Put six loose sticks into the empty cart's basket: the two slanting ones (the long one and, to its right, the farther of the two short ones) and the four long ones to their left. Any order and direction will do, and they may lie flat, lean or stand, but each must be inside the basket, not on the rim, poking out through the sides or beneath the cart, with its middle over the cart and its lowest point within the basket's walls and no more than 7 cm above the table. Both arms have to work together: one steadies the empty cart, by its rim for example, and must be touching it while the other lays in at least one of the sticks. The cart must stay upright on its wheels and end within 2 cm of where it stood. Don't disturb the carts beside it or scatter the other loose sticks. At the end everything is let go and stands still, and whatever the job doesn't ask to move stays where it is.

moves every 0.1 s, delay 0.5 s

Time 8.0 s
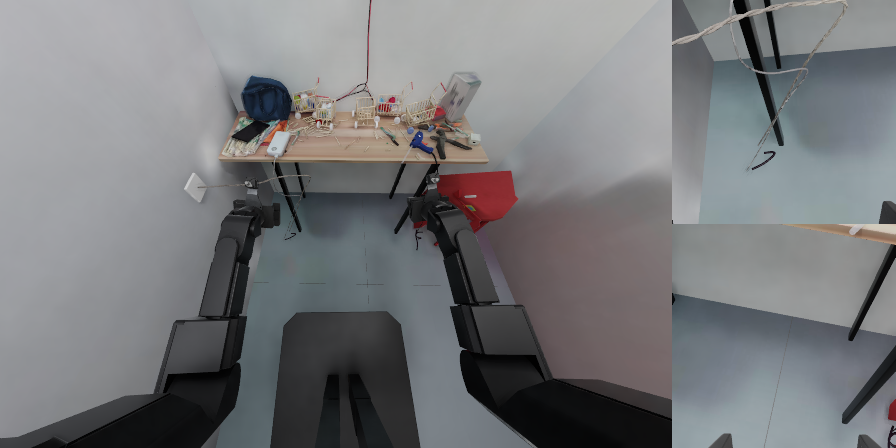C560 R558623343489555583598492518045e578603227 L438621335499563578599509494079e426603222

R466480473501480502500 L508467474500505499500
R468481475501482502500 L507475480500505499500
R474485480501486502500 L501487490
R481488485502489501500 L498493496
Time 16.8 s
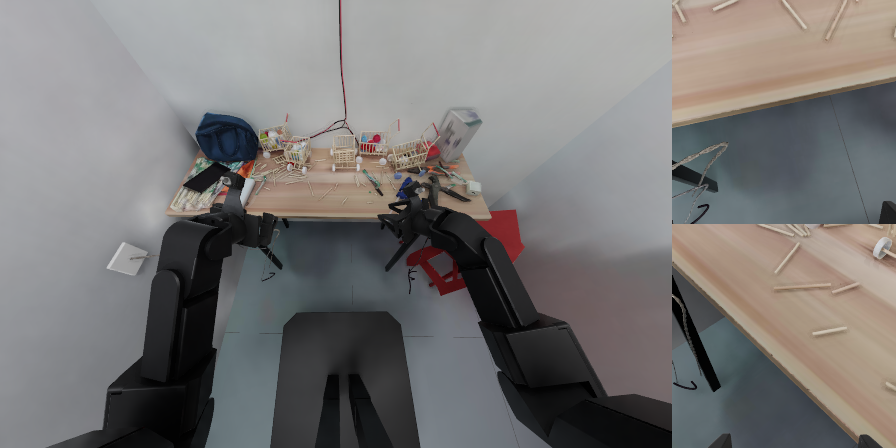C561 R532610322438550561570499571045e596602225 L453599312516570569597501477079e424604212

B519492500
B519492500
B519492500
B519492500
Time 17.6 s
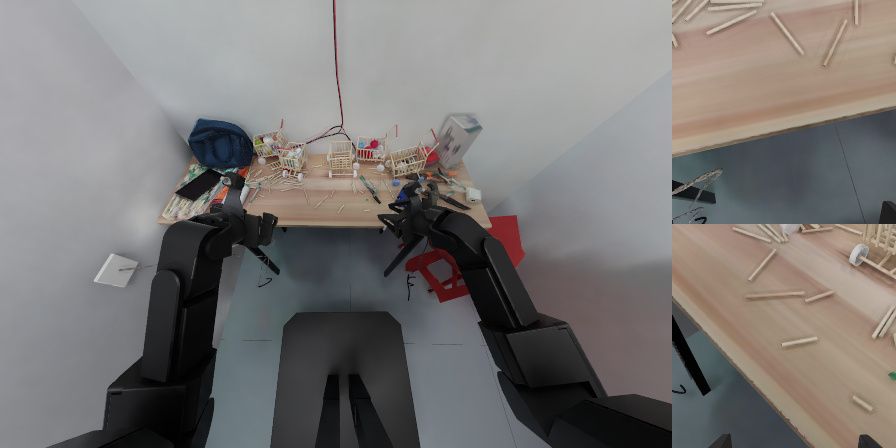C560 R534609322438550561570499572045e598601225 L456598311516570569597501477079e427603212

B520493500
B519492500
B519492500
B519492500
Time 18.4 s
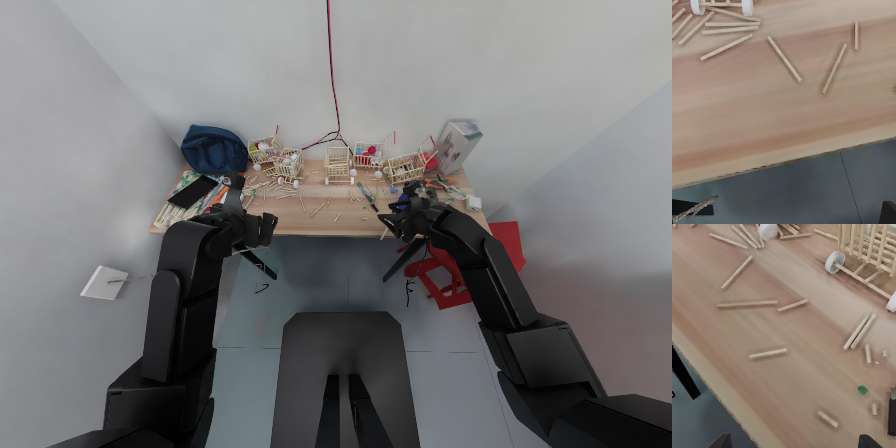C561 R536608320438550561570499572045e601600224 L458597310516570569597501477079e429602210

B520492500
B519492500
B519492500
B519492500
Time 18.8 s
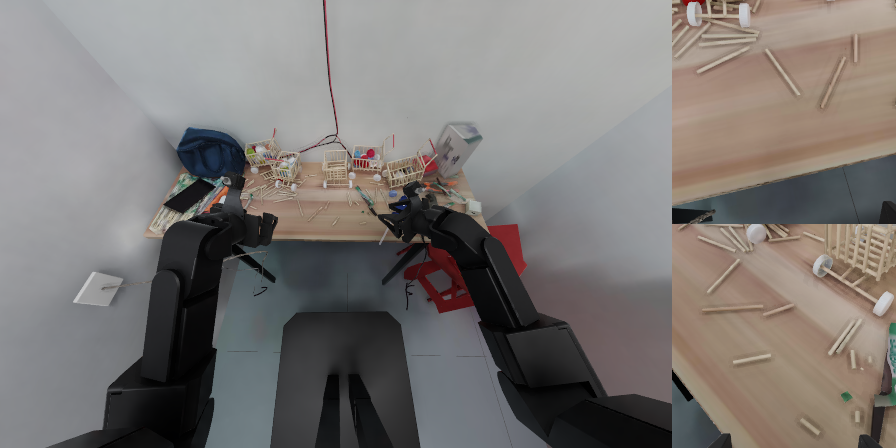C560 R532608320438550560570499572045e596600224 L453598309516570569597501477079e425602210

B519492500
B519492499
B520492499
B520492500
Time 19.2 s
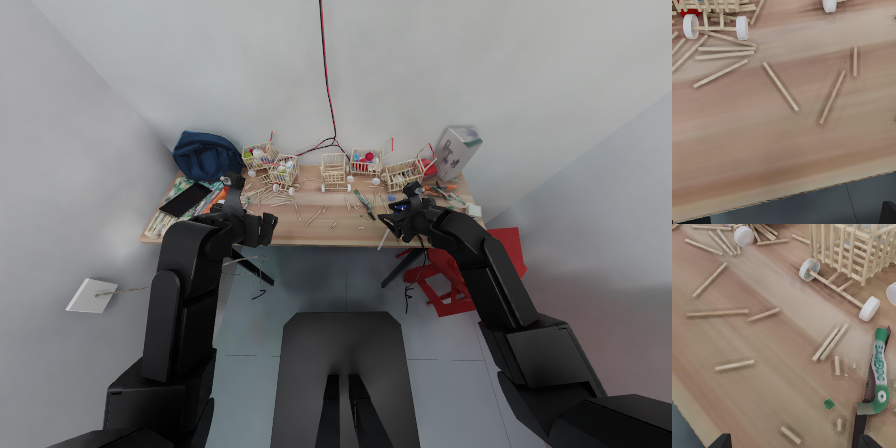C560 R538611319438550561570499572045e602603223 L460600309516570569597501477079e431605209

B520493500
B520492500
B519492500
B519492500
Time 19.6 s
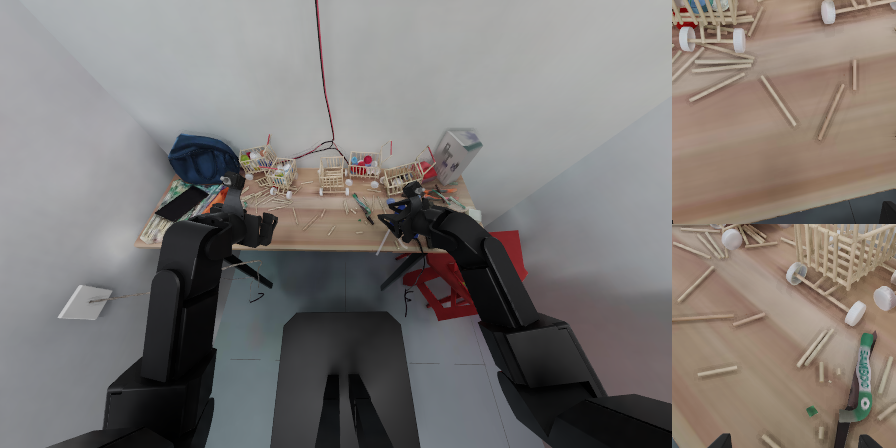C560 R534608323439550561570499571045e598600226 L455598313516570569597501476079e426602213

B519492500
B519492500
B519493500
B520492500
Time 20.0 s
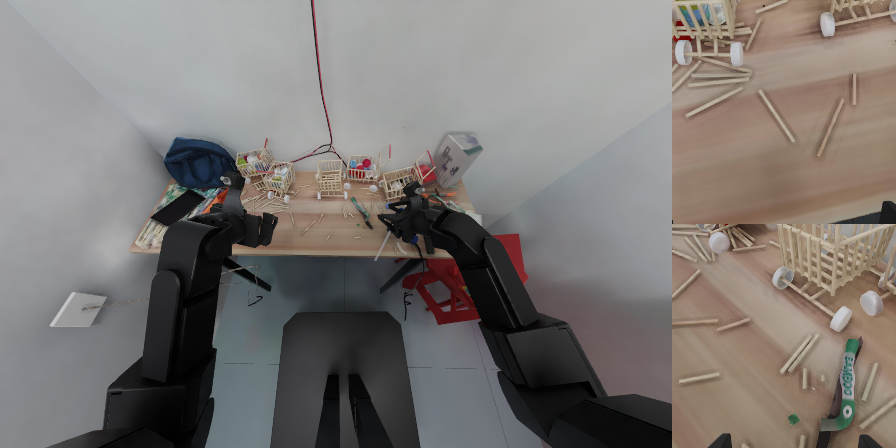C560 R532608323438550560569499572045e597600227 L454597311515570570597501478079e426602212

B520493500
B520492500
B520492500
B515494500
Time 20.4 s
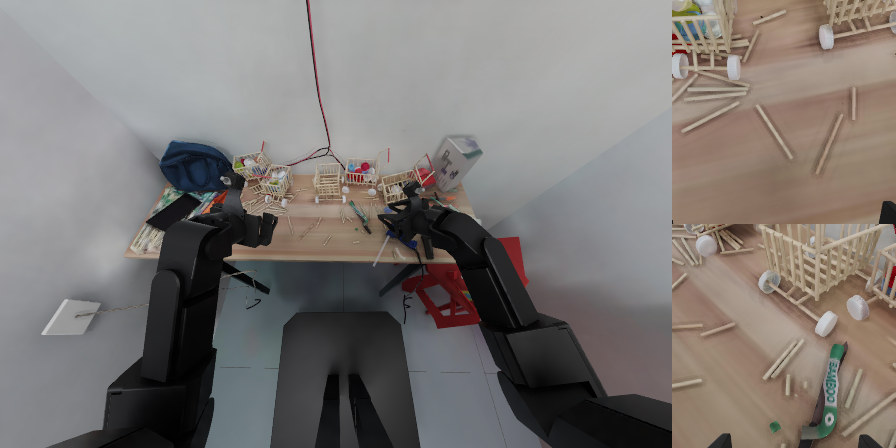C560 R533608322438550561570499571045e597600225 L454597312516570569597501477079e425602212

B510496500
B505497500
hold
hold
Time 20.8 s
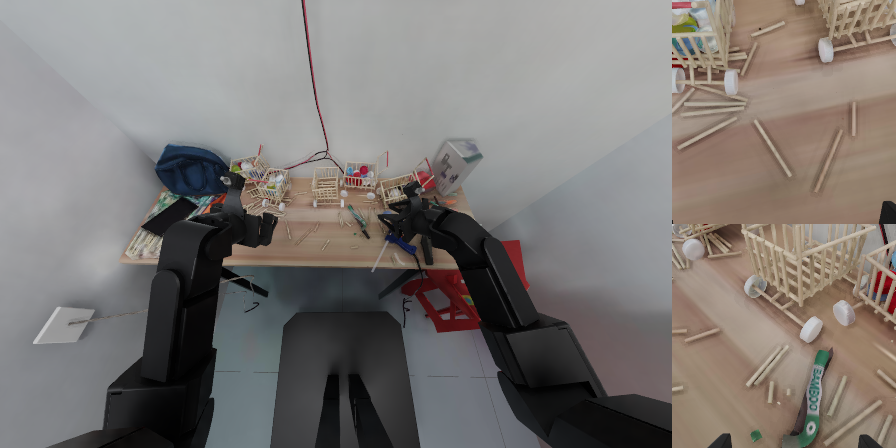C561 R533609322438550561570499572045e597601226 L455599312516570569597501477079e426604212

hold
hold
L503504502498501501460
L507510504496502502460
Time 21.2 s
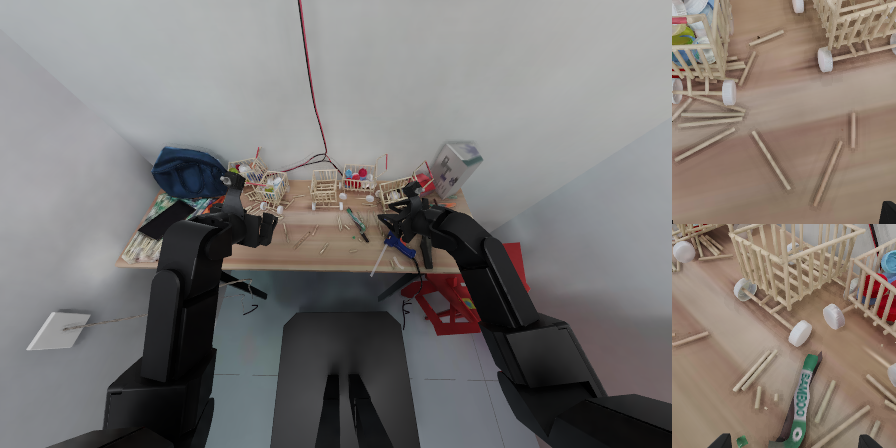C561 R533609315438550561570499571045e597601219 L454599305516570569597501476079e425603206

L512518507493504503460
L513522510492506504477
L515525511490507506493e491497527
L515529509487508507500e488495531
L512529509487510509500
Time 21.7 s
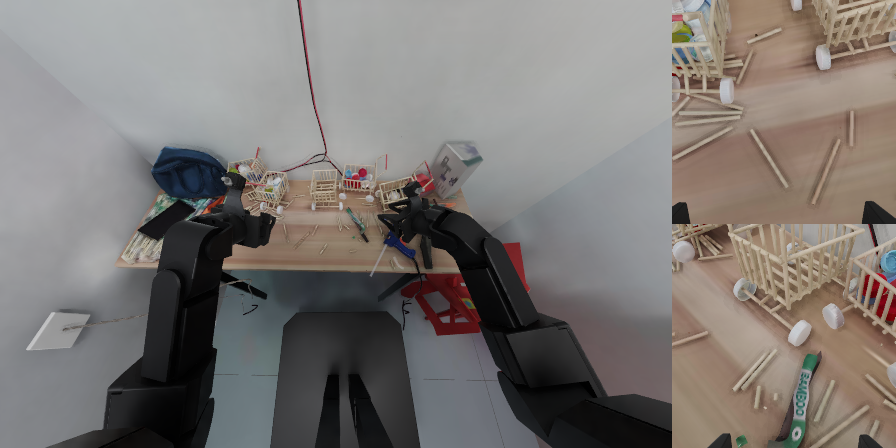C561 R533609315438550561570499571045e597601219 L455600305517571568597501476055e425603207

L509529509486509508500
L510530508486509507500
L510530508486509507500e488490535
L509532506486509507500e487488536
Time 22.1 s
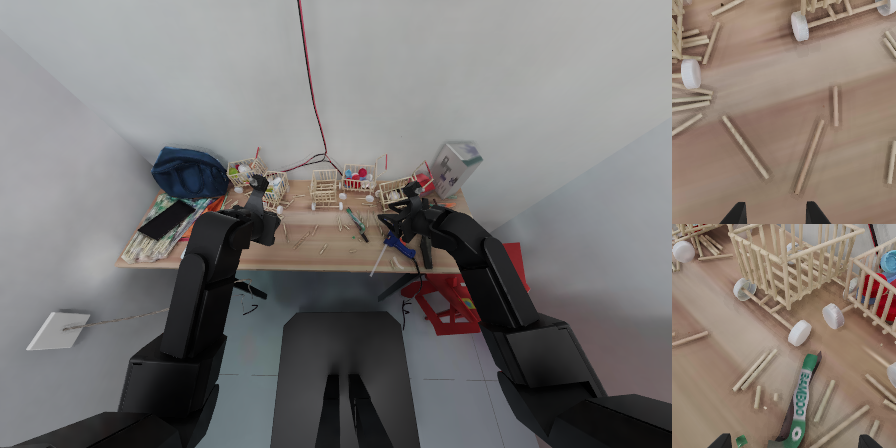C561 R533609315438550561570499571045e597601219 L461608308518580557594502467022e424604214

L505532506486510510500
L505535505485509509500
L508537505486509507500e498489534
L505539503489506505500e496489528
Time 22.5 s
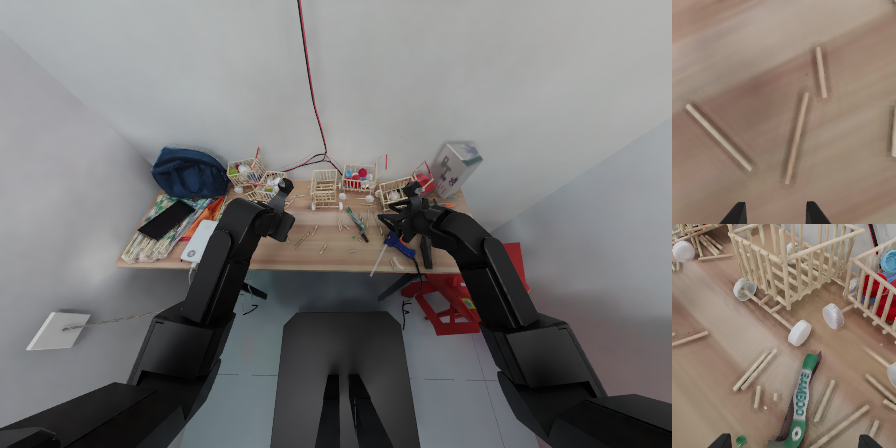C561 R533609315438550561570499571045e597601219 L467619310517591539589503454022e422602226

L499539502492505506500
L492534499494502505500
L494527500497500502500
L497514501e496495507
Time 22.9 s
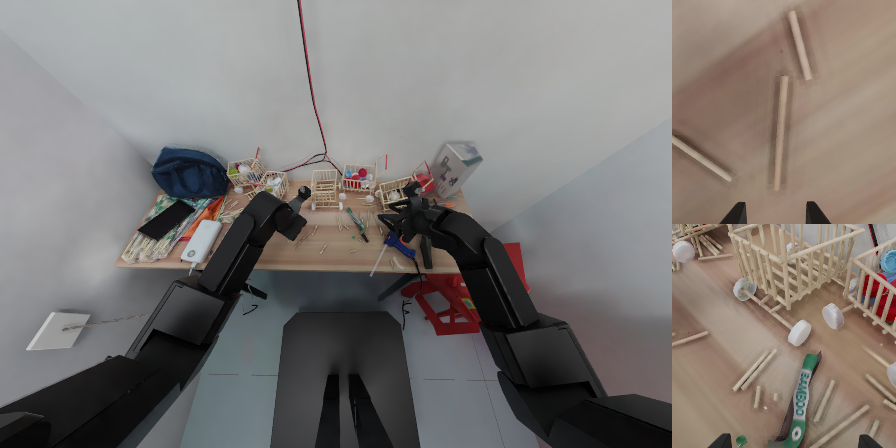C561 R533609315438550561570499571045e597601219 L470631312511598519581502442022e419599238

L497506500e495495507
L496500501
L495498504
L496499503
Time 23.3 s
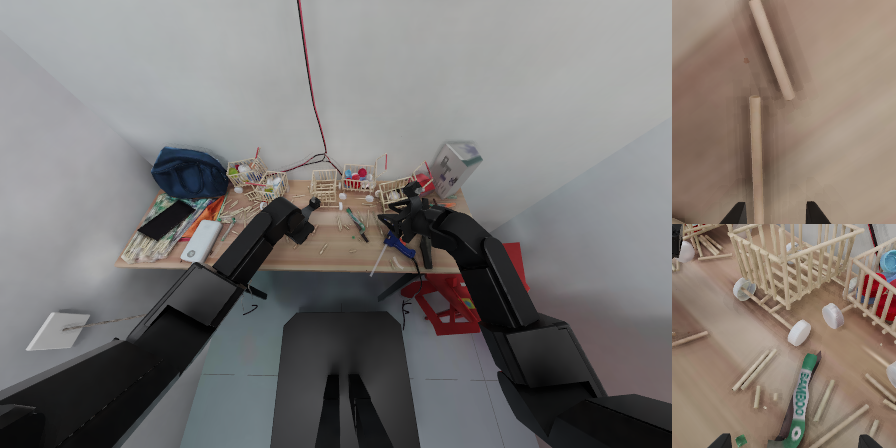C561 R533609315438550561570499571045e597601219 L472645312508599510578500437022e419597245

L496499503
L496500501
L498500500
hold
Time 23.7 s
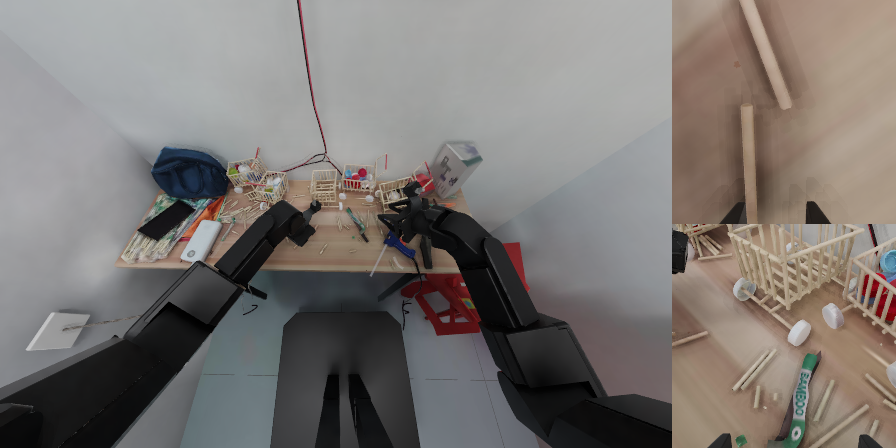C561 R533609315438550561570499571045e597601219 L472647312508599509577499437022e419596246

hold
hold
L498502501500500500510
L496504502500500500510
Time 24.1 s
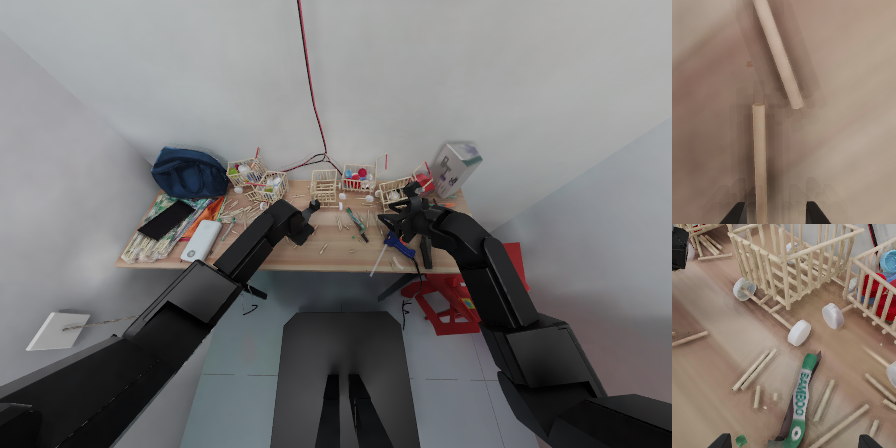C561 R533609315438550561570499571045e597601219 L471647313507599509578500437022e418596246

L496503501499499501507
L496503501e493492507
L497504502e491491509
L494503502
L497504500
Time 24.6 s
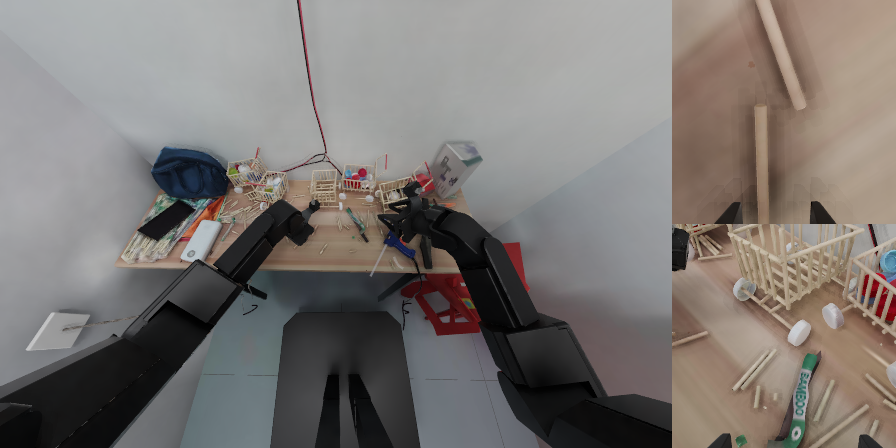C561 R533609315438550561570499571045e597601219 L471648313507599509578500437028e418596246

L501506499
L501505499
L501505499e496494506
L502506499e495493507
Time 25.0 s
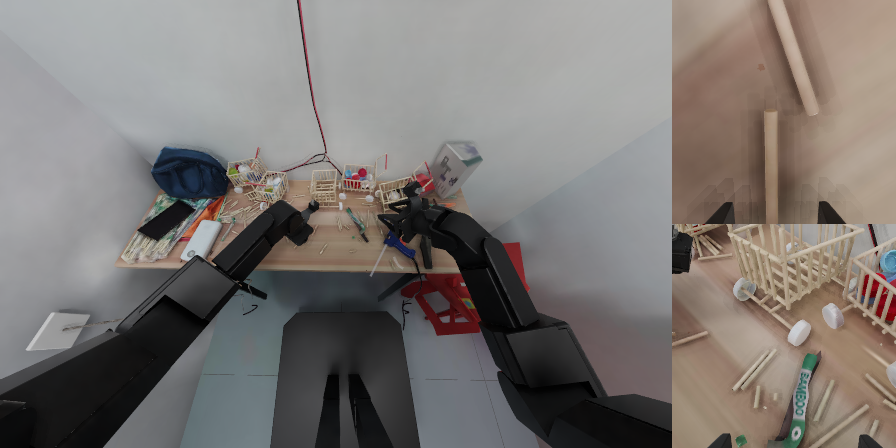C561 R533609315438550561570499571045e597601219 L470649314507599509578500438031e416594248

L498504500
L497504500
L500500500
hold
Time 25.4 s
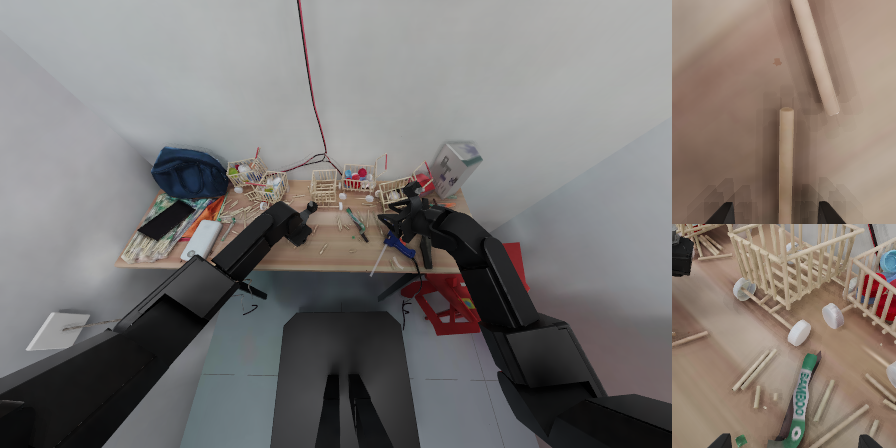C561 R533609315438550561570499571045e597601219 L470651314507599508579500438031e416594249

hold
hold
hold
L501501500500500500473
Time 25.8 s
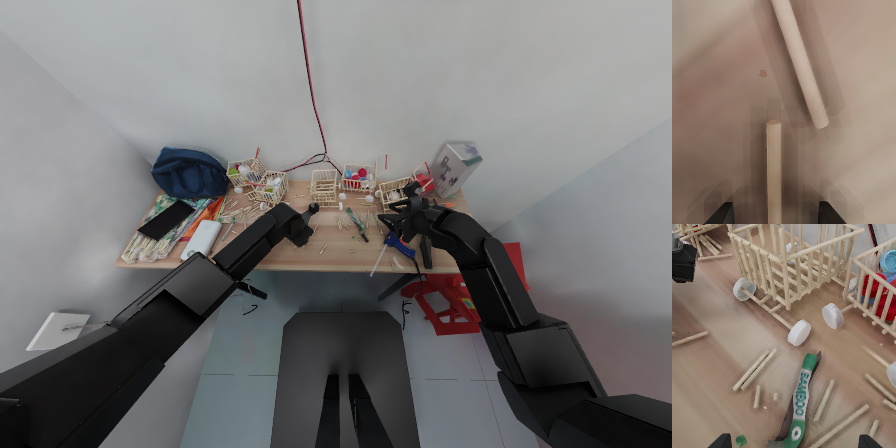C561 R533609315438550561570499571045e597601219 L470652314507599509578500437032e415592251

L501502500500500500473
L500502500500500500486
L500502499
L500502499
L500502499
L500496499
L500490499
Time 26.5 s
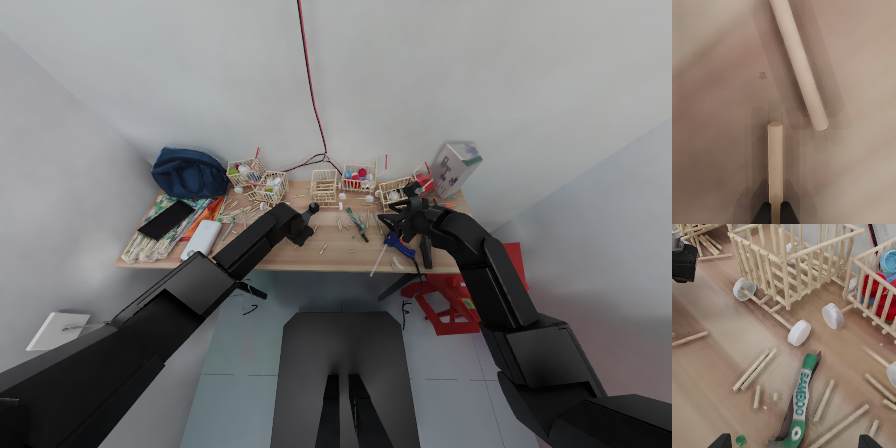C561 R533609315438550561570499571045e597601219 L470652314507599508578500437003e415592251

L502478502e491490507
L505466507503501498500e489487511
L506462513505503499500
L510466512504502499500
L509479506503501498500
L508488503503501498500e498494506
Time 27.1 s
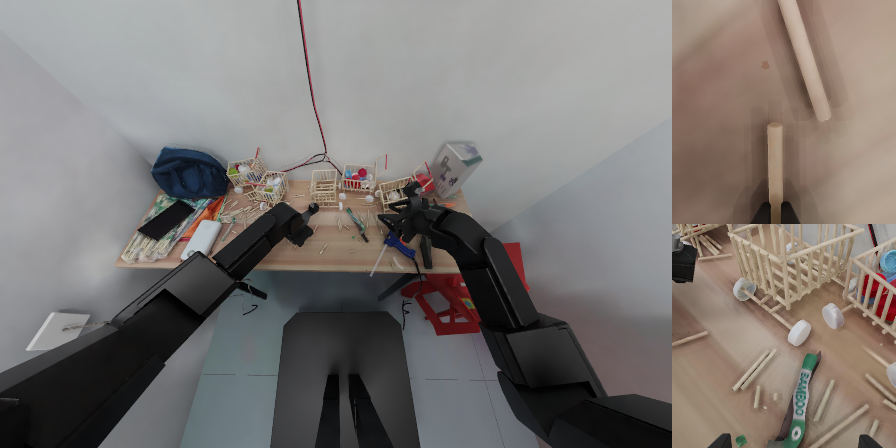C561 R533609315438550561570499571045e597601219 L470651313506600506579499438003e415592252

L506494500e498495504
L503495500
L501494501
L501495500
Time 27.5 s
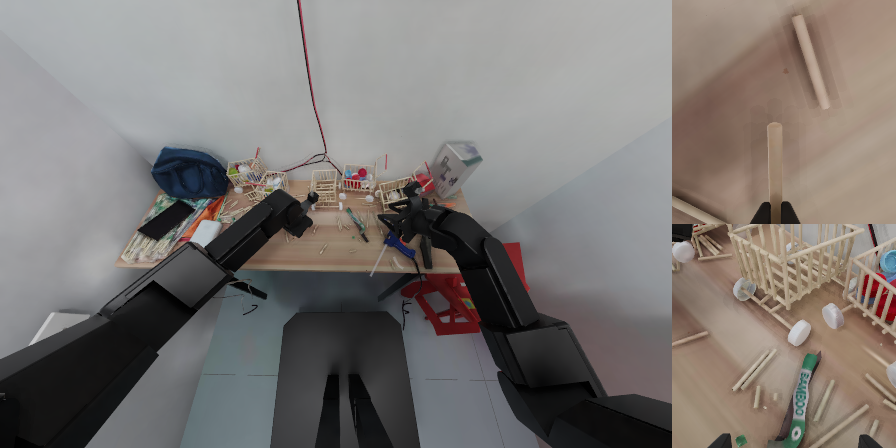C561 R533609315438550561570499571045e597601219 L470641317505599509578502438003e412588255

L501496500
L501498500
hold
hold
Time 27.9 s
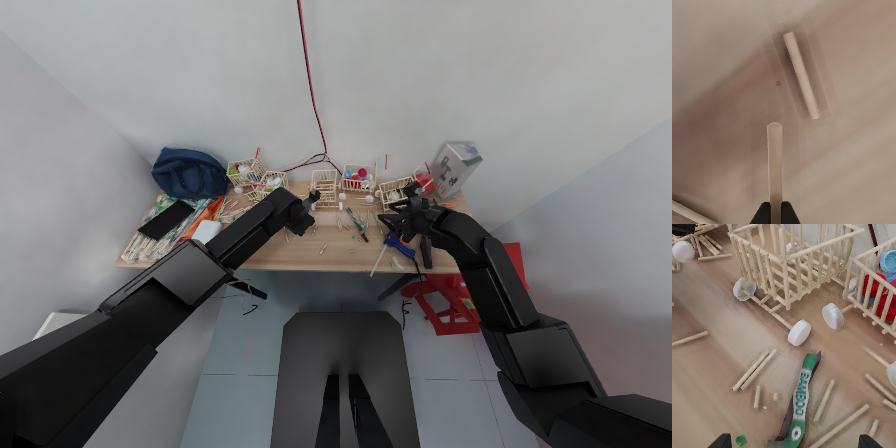C561 R533609315438550561570499571045e597601219 L472640317506599510578502438003e412587257

hold
L503489506
L506480511
L513468524503500499500
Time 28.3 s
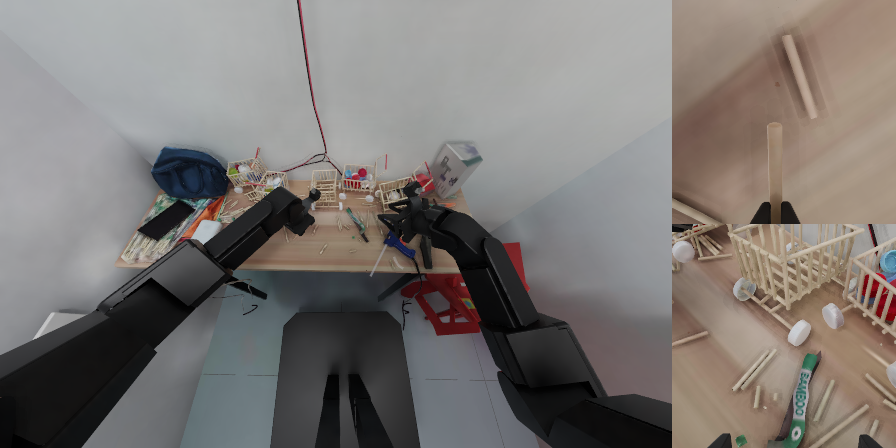C561 R533609315438550561570499571045e597601219 L472639317506599511578502437003e412587257

L520464530504500498500e507479534
L528463537505501497500e512475543
L526464543506503501500
L525473544503501500500
L527480545502501499500
L524487548502500500500e528470540
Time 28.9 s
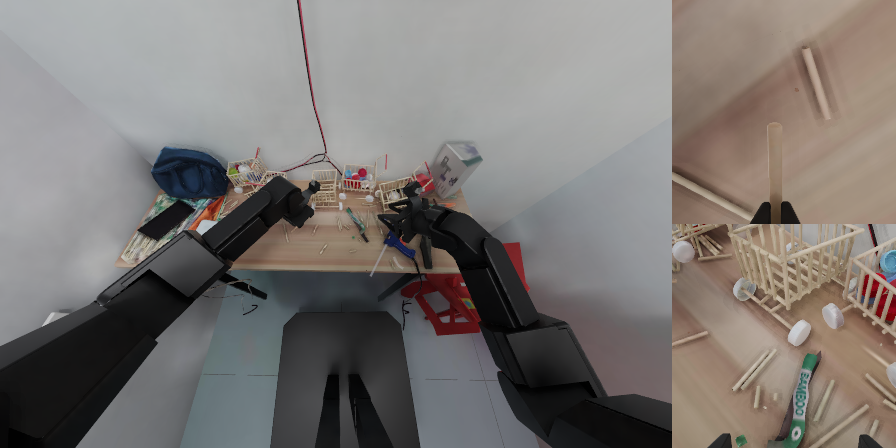C561 R533609315438550561570499571045e597601219 L473632322506599511579502439003e412584262

L521492550502499500500e529466540
L513503544502499503500
L512513534
L509524519
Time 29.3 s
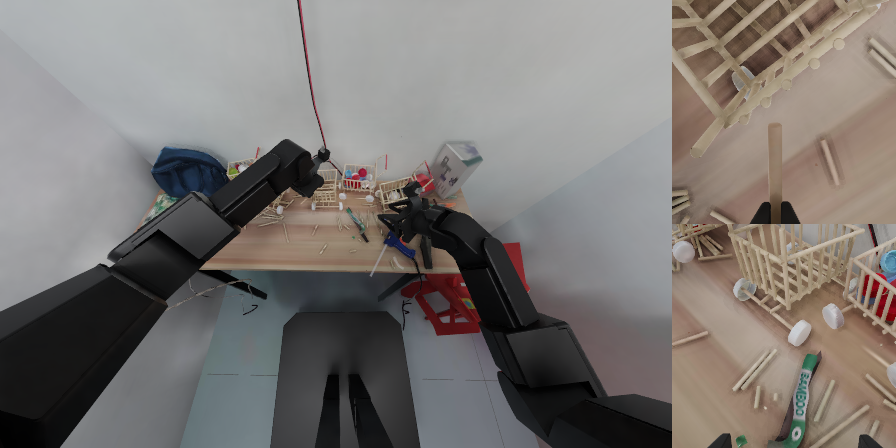C561 R533609315438550561570499571045e597601219 L481617339508598519577506437003e418575277

L505529510498499502500
L503527503
L504524500
L506517497e508500502
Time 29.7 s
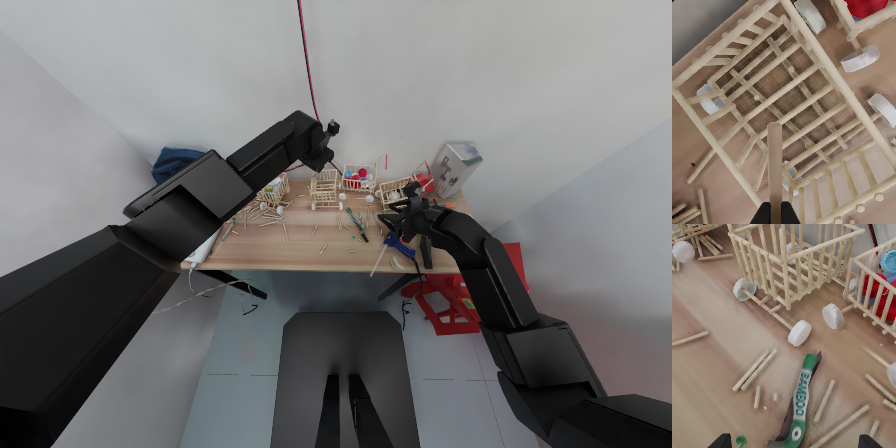C561 R533609315438550561570499571045e597601219 L487613358509597524577508437003e427565290

L507510496e506498503
L507505496
L505502499
L505501499
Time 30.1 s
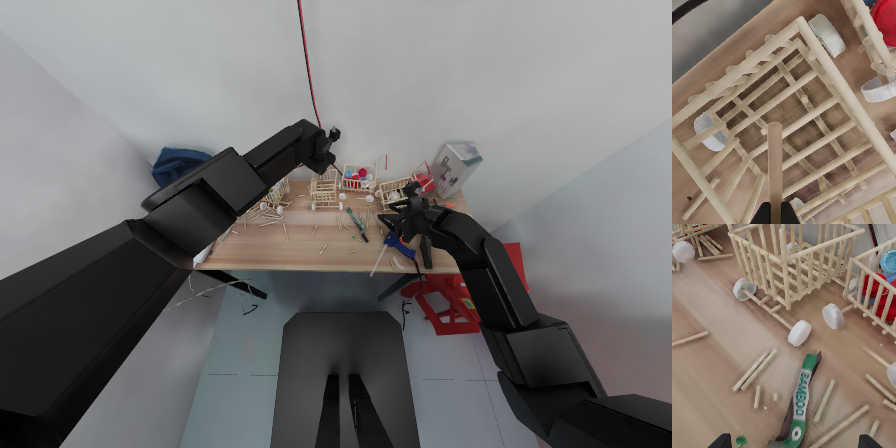C561 R533609315438550561570499571045e597601219 L488621363509597524578508438003e432564292

L505501499
L505501499
L505500499
L503500500
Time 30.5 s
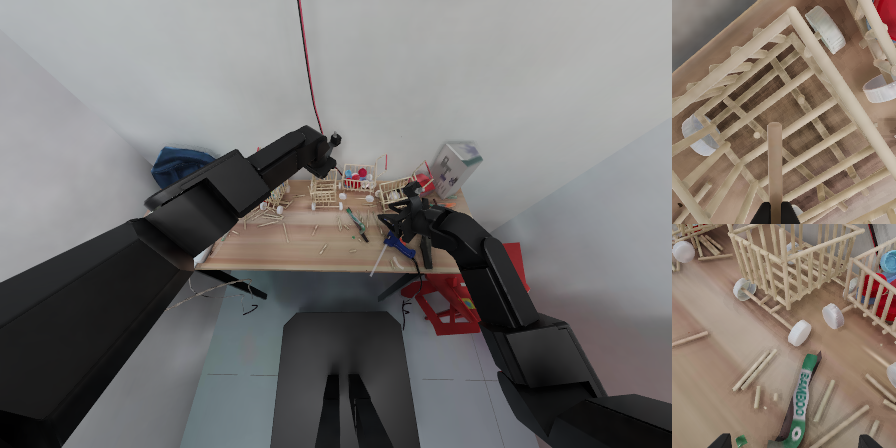C561 R533609315438550561570499571045e597601219 L488625362508597523578508438003e433564292

hold
hold
hold
hold
hold
